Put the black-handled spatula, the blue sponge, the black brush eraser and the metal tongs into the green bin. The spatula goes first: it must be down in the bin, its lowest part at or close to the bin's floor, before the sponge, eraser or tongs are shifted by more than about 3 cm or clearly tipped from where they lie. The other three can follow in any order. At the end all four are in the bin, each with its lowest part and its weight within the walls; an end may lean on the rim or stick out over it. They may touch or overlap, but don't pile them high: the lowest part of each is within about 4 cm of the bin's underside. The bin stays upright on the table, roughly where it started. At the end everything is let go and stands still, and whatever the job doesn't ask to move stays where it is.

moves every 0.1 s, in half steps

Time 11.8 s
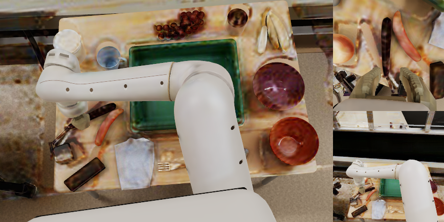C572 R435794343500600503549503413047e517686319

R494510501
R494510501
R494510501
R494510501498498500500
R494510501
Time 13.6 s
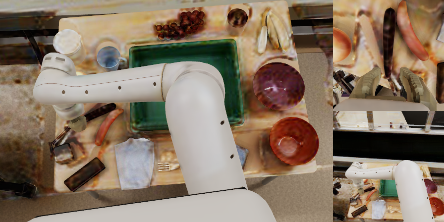C572 R431800343500600502549502413047e513691321

R496510498
R496508498
R498508500
R500510500
R500510500
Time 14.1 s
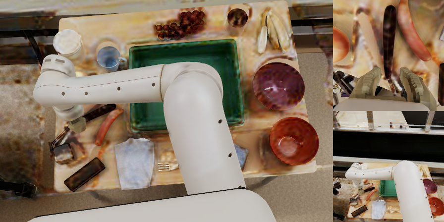C572 R431802343500600502549502413047e513692322

R500510500
R500510500
R500512500
R500510500
R500510500
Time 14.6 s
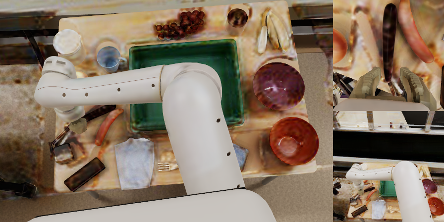C572 R431805343500600502550502413047e512693322

R500510500
R500512500
R500510500
R500510498
R498510500
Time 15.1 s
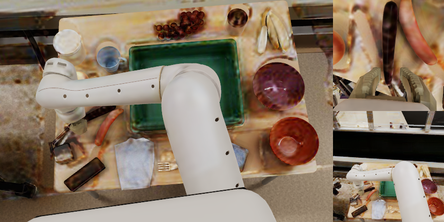C572 R431807343500600502549502413047e512694323

R500512500
R500510500
R500510500
R500508500
R500508500
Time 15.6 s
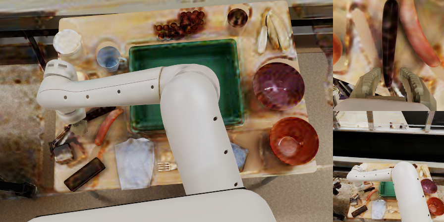C572 R431809343500600502550502413047e511696323

R500510500
R500500500
R500500500
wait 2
R502502498500500500460
R502502498500500500460
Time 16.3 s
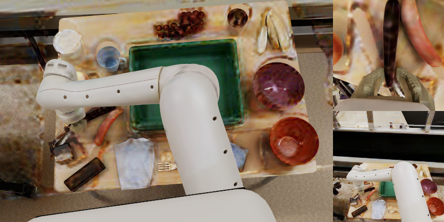C572 R430809343500600503549502413027e511696323

R500500498500500500468
R500500500500500500479
R500500500500500500479
R500500500500500500479
R500486500
R500472500
R500444500
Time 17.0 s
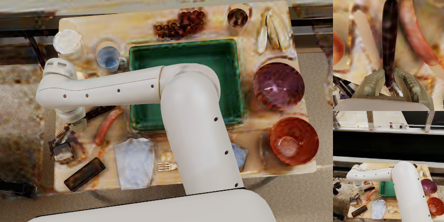C572 R431806343500600502549502413022e512694323

R498424500
R498404502
R496392502
R496428504
R496472504
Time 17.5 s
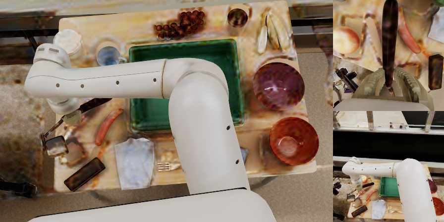C572 R431788343500600503549502413022e514684318

R498496502
R498496500
R498496500
R498496500
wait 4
R516488505
R533478513
R539482515
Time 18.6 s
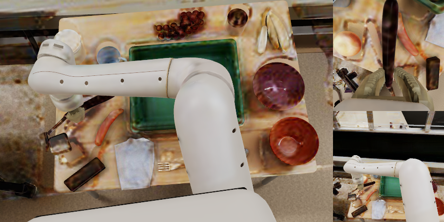C572 R434785345499600502550502413022e517682317

R533492513500504500490
R529498508
R529498508
R531498509
R531498511e517484489
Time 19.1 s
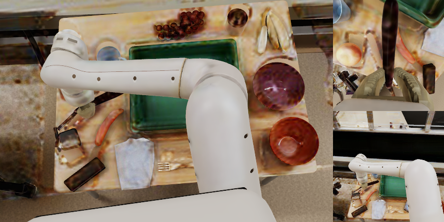C572 R441784347499600502549502413022e523681315

R529498510e515484489
R529498512
R529500510
R531502511500504500490
R533502511
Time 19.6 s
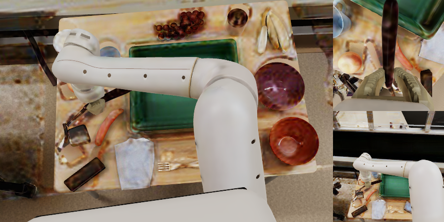C572 R448783349499600502548502412022e527679313

R533502511
R531502511
R531502511
R523502508
R525502508
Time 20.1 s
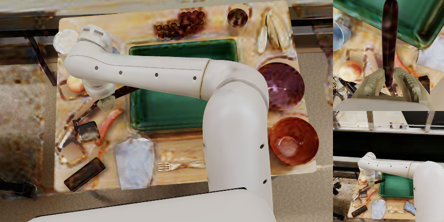C572 R455783352499600502547502412022e531678311

R527504510500502500490
R531504513
R531502511
R531502513
R531502513500504500490
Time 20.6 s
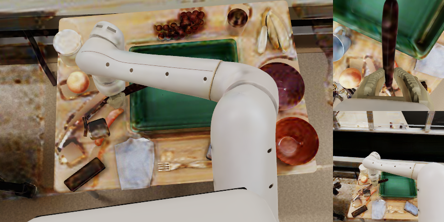C572 R461783354500600502547502412022e535678310

R531502513
R523502510
R523502510
R527502510
R531504513502504500490
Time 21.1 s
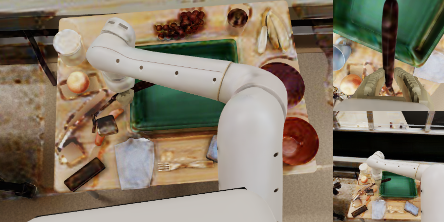C572 R467783356499600502546502411022e539678308

R531504513
R531502513
R533502513
R533502513
R525502510
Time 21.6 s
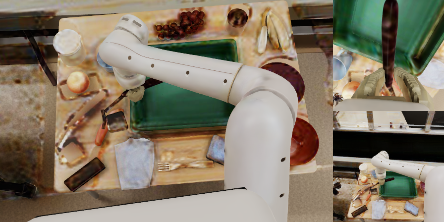C572 R474783359499600503545503411022e543678306

R523502510500504500490
R527504510
R533504511
R533504511
R531504511
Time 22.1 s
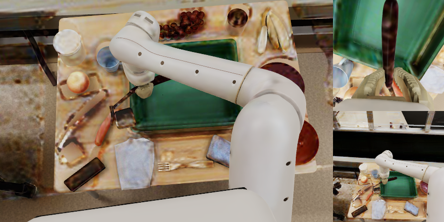C572 R480783361499600503544503410022e546678305

R531504511
R533504511498504500490
R525504508
R526506506
R527506508
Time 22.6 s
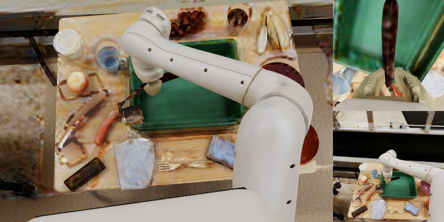C572 R486783364499600502543502410022e548678304

R533508511
R533508511
R533508509500504498490
R533506509
R533506511
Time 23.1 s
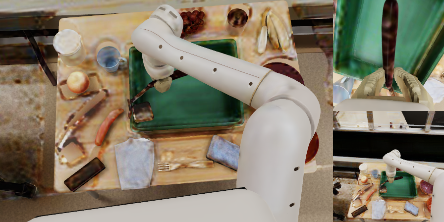C572 R493783366499600502542502409022e551679303

R527506508
R526510506
R527514508
R531516511
R531516511500504500490
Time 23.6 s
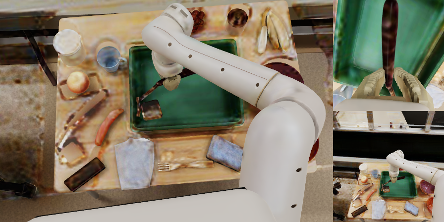C572 R499785368500600502541502409022e553680302

R531516511
R531516511
R531516511
R523512510
R519518508
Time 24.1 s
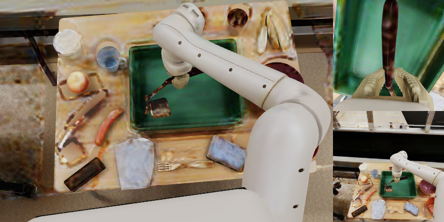C572 R505788370499600502540502409022e556682302

R517524507
R520530506
R519530508500502500490
R519530508
R522528506
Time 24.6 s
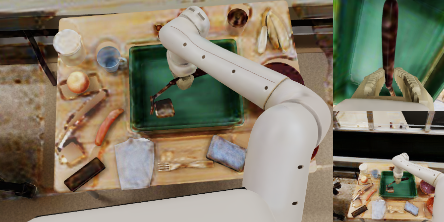C572 R509794371499600502540502408022e557685303

R516522503
R510522503
R506524502
R506524502
R504524502
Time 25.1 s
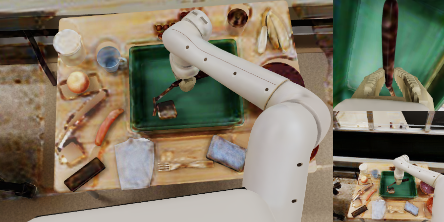C572 R510799372499600502540502408022e558688304

R504522502
R504520502
R504518502
R502516502
R502514500
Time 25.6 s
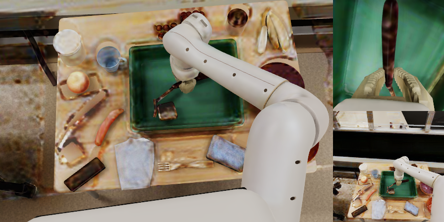C572 R511802372499600502540502408022e558690305

R502512500
R504514500
R504516500
R502516500
R502514500
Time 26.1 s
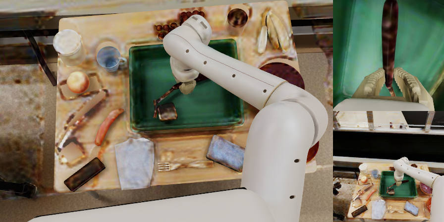C572 R511805372499600502540502408022e558691305

R502514500
R502514500
R502516500
R502516500
R502514500
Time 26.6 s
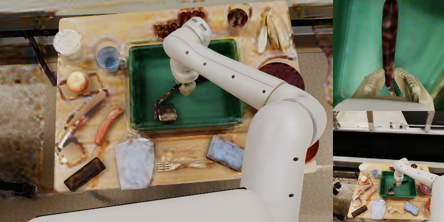C572 R511807372499600502540502408022e557692306

R502510500500502498516
R502508502500502498516
R502506500500500500513
R502506500
R504506500
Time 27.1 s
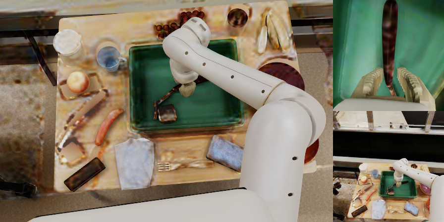C572 R511808372499600502539502408036e557693306

R502504500
hold
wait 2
R500478498
R496454496500498498500
R481426482500494500527
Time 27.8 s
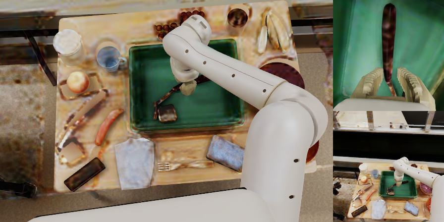C572 R510802371500600502540502408042e557690305

R464412471500492500527
R468436471502496500515
R474466478
R480482480500498500500
R477482482
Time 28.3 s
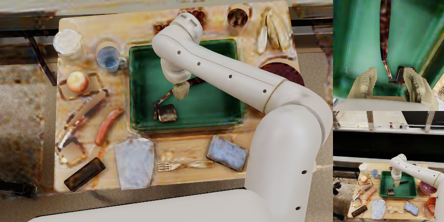C572 R504792366500600503542503409063e557682301

R476484480500496500500
R476484478
R476484478
R481486482500496500500
R479490482
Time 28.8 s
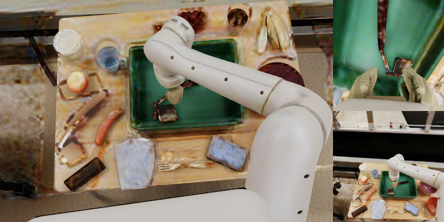C572 R500789362500600503544503410063e556679300

R478492480
R474494478500496502500
R472494478
R474494478
R476492480500498500500
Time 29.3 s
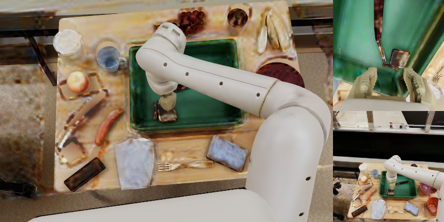C572 R495788356499600503545503411063e555677299

R474494480
R477494482500496500500
R477496482
R476496480
R474496478500496500500
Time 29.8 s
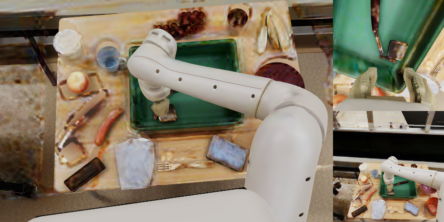C572 R490787352500600502546502411063e554676299

R474496480
R474498480500496500500
R474498478
R474498478500496500500
R477496482
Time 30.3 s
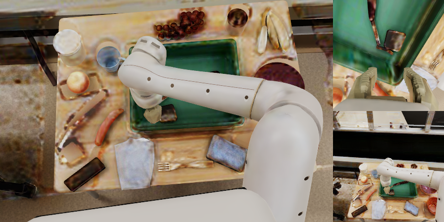C572 R484787346500600502548502412063e552675299

R477496482
R475496482502496500500
R474498480
R474498478
R474498478500496500500
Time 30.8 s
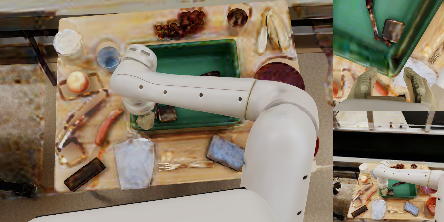C572 R479787342500600502550502413063e550675300

R474496478
R474496478500496500500
R477496482
R477498482500496500500
R478498480
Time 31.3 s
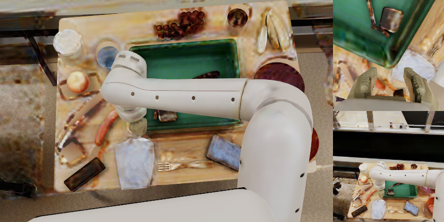C572 R474787337500600502551502414063e548674301

R474498478502496500500
R474498480
R474496478500496500500
R474496478
R474498478500496500500
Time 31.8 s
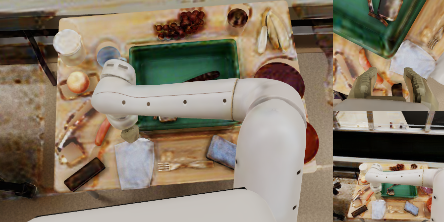C572 R469787332500600502553502415063e545673302

R480498480
R480498480500496500500
R478496480
R474496478502496500500
R474498478
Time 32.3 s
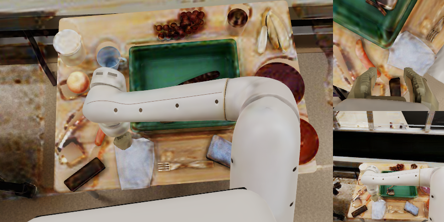C572 R464787328500600502554502416063e542673303

R474498478500494500500
R474498478
R476498478
R480498480
R480498480500496500500
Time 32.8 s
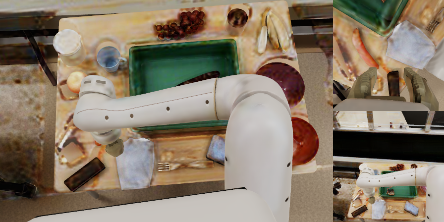C572 R459787323500600502556502417063e539673304

R478498478
R476498478
R476498478502496500500
R474498478
R474498478500496500500
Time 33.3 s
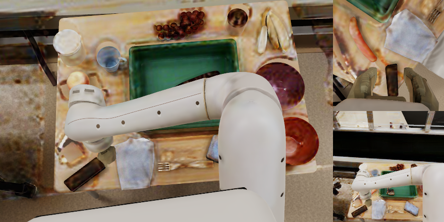C572 R453788317500600502557502418063e535673306

R474500478
R480500480500496500500
R482502480
R480504478
R476506476500496500500
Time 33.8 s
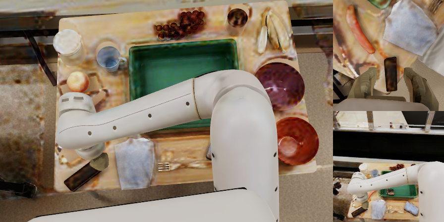C572 R448788313500600502559502419063e531674308

R476508476
R476508476
R476506476500496500500
R476506478
R480504480
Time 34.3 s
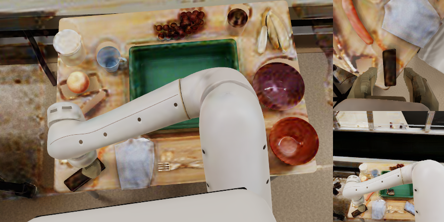C572 R443790308500600502560502420063e526675310

R485510483500496502500
R487514487
R491514487
R491512489
R493512491
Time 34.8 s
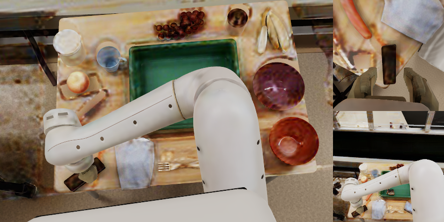C572 R440793306499600502561503421063e523677312

R493512491
R495512492500498498500
R495510494
R497510494
R499508494
